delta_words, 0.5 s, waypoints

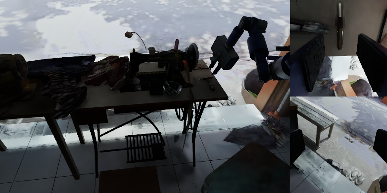R 746 534 1013, -52 36 77, 73 -29 62, 86. L 375 578 905, -12 95 30, -24 -32 92, 37. Camera 659, 0 65 76, 100 0 0

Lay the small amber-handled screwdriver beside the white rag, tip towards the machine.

R right 0 L right 3 up 13 near 8 tipaway 0 open 3
